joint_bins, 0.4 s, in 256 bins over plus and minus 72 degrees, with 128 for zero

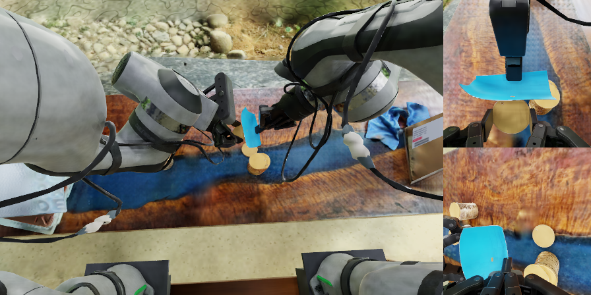R joints -1 -9 16 -151 56 135 -31, 394 -96 152, -1 56 -83, 1 -83 -56, 0. L joints -20 2 -12 -144 -74 148 121, 396 -36 135, 2 -64 -77, -100 -3 0, 51. Camera 82 18 720, 42 -1 -91, -5 -100 -1

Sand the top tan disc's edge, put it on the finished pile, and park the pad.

126 140 127 141 122 128 131 0 128 128 128 128 128 128 128 115
